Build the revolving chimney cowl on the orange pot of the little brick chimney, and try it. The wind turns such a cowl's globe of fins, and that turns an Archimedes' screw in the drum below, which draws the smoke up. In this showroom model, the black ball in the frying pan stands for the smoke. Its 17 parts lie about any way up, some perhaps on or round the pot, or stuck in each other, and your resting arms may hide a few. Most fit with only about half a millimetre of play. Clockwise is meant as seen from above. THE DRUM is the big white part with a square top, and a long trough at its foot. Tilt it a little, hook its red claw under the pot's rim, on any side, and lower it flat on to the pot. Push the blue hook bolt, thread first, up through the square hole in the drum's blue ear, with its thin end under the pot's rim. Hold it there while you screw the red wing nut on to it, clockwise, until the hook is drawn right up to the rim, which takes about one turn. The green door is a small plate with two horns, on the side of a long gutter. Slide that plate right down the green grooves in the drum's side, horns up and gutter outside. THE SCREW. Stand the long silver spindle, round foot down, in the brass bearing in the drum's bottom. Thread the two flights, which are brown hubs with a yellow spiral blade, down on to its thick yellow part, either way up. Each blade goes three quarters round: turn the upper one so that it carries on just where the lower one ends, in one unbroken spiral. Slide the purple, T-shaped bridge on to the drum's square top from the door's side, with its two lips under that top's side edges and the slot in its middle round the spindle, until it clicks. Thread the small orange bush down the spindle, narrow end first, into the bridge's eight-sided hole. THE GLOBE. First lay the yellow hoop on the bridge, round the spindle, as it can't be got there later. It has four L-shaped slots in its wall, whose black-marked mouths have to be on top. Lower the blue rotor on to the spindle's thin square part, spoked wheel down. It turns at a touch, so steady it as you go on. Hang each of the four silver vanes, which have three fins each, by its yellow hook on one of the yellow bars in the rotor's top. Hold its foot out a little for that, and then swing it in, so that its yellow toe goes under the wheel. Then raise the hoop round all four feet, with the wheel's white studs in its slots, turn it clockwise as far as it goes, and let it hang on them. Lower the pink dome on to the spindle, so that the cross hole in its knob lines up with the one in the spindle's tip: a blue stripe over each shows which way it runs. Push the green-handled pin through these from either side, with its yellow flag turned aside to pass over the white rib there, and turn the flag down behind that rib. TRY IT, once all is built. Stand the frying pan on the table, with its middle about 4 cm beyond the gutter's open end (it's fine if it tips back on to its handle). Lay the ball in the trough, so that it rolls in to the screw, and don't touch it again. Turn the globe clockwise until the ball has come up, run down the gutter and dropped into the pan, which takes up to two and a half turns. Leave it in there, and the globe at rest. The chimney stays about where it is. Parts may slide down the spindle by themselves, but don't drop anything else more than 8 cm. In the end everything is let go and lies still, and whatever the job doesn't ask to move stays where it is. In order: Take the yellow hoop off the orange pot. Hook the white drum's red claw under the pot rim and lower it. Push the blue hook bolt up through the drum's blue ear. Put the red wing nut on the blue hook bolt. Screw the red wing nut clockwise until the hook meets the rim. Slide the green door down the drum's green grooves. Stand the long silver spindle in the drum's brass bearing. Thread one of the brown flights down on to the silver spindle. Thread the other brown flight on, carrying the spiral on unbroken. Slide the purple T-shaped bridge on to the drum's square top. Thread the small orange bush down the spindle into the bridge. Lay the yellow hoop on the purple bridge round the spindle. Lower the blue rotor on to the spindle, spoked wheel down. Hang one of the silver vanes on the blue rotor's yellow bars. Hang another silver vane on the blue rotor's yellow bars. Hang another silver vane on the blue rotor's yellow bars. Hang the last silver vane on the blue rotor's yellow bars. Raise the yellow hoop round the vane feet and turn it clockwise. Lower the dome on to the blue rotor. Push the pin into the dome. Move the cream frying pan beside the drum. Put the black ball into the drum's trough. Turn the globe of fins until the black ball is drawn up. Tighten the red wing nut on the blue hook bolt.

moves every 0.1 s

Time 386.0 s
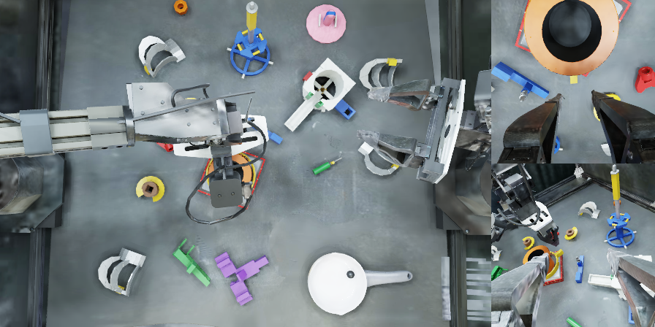C586 R544628279407524529535529589060 L491664274499600498401499483029

L502513498
L501512499
L500515499
L501515499
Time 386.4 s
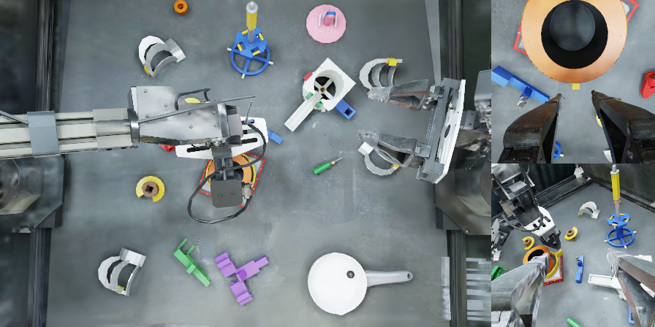C586 R544628279407524529535529589060 L491668274500600499401500483029

L500516499
L500510498500499500500
L500509498
L501508499
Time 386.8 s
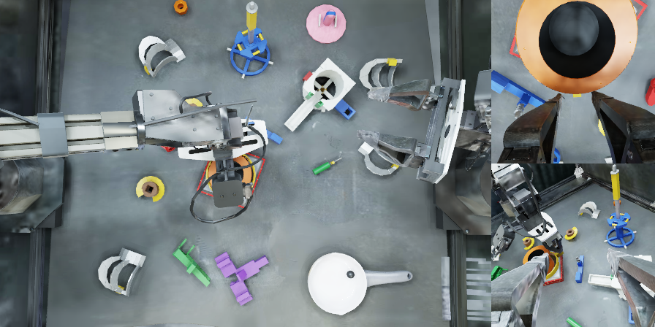C586 R544628279407524529535529589060 L492672274500600499401500483029

L500510499
L500509499
L500510499
L500508500
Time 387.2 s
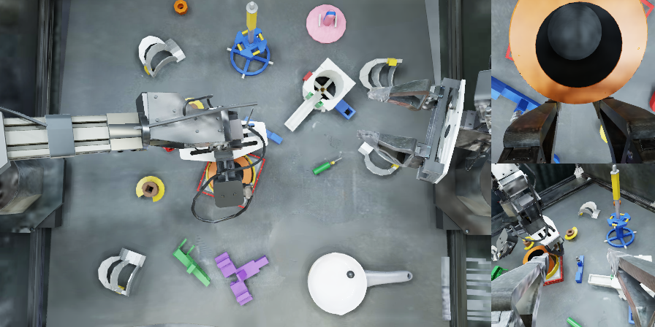C586 R544628279407524529535529589060 L492675274500600499402500483029

L500505500
L500502500
L500502500500500499472
L499502500500500499472
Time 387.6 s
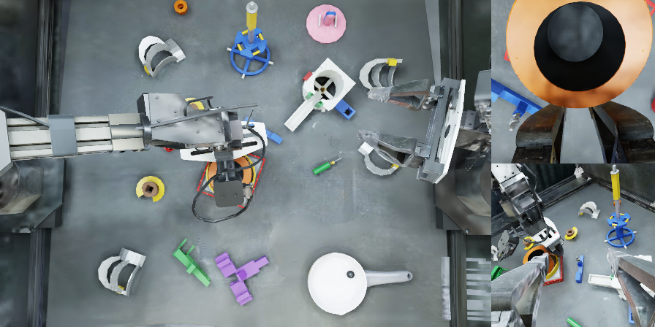C586 R544628279407524529535529589060 L492676274500600499402500483012

L500501500500500499485
L500500500500500500492
L500500499500500500492
L500499500500500500492
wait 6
L501495500
L503490501501500498492
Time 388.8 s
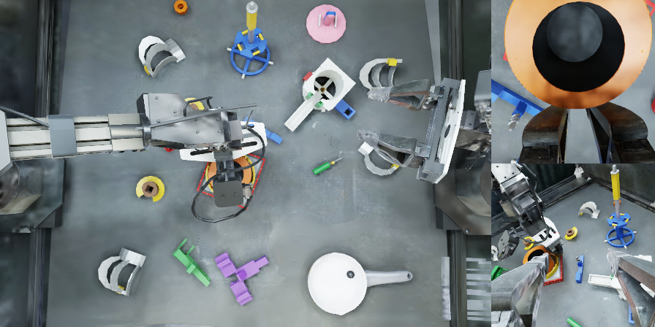C586 R544628279407524529535529589060 L492676274500600499402500483009

L503487501
L503485500
L503478501
L504472501
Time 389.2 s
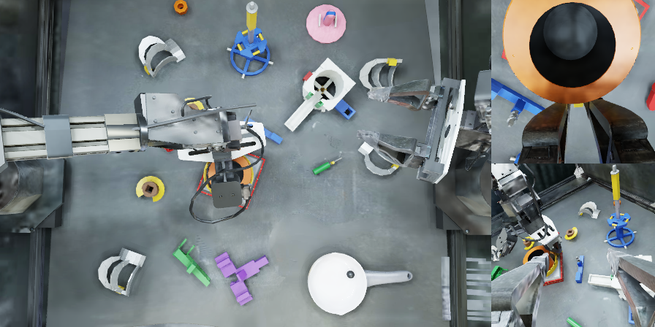C586 R544628279407524529535529589060 L491674274499600499401499483009

L506467501500500497492
L506467501
L506467501500500497492
L505467500500500497492
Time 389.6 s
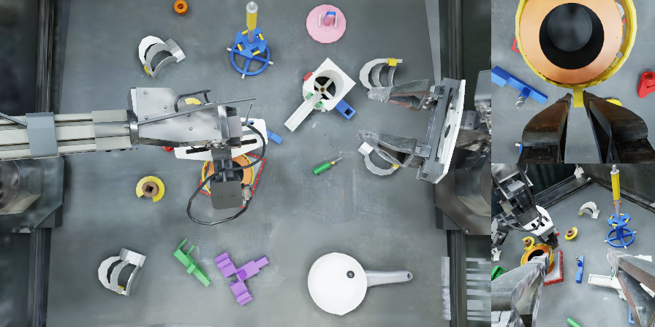C586 R544628279407524529535529589060 L491666274499600499401498483009

L505468500500500497492
L505467501500500496492
L504475501500500497492
L505482501500500496492
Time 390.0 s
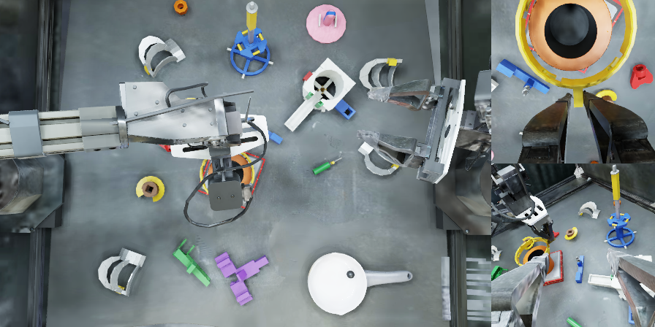C586 R544628279407524529535529589060 L491660274499600499401499483009

L505488500500500497492
L505488500500500497492
L505489500500500497492
L505489500500500496492
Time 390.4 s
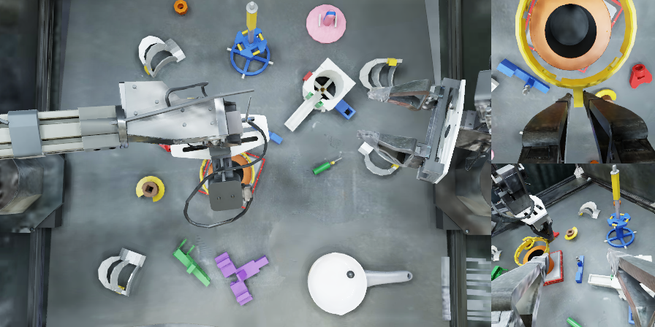C586 R544628279407524529535529589060 L491660274499600499401499483009

L504490501500500497492
L505490500500500497492
L504490501500500497492
L505490501500500496492
L504490500500500497492
L504490500501500497492
L504490501500500497492
L504490500500500497492
L504491500500500497492
L505490500500500496492
L505490500500500497492
L503490501
L504490501500500497492
L505490501501500497492
L504490500500500497492
L504490501500500497492
L504490501500500497492
L505490501500500496492
L504490500500500497492
L494487510500495497492
L484482519500491498492
L470482529500485498492
L461483536500481498492
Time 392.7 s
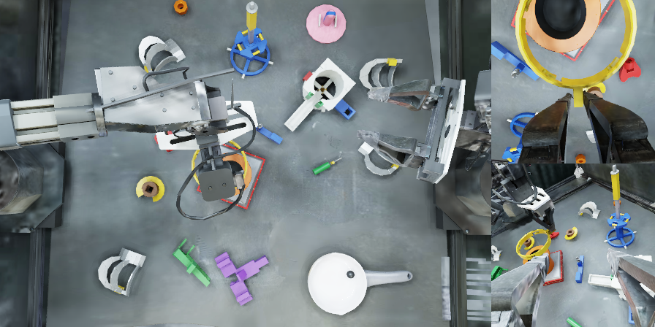C586 R544628279407524529535529589060 L485656279499600498404499472009

L451488538500477498492
L443492537500475499492
L437497533500474499492
L433501529500473499492
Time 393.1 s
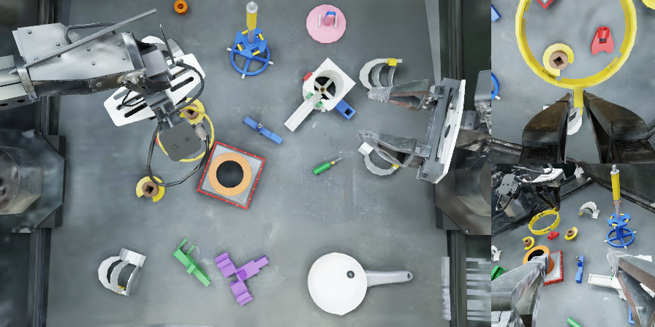C586 R544628279407524529535529589060 L464655290500600498416499445009

L431506522500472499492
L430511517500472500492
L433519509500473500492
L434525504500473500492
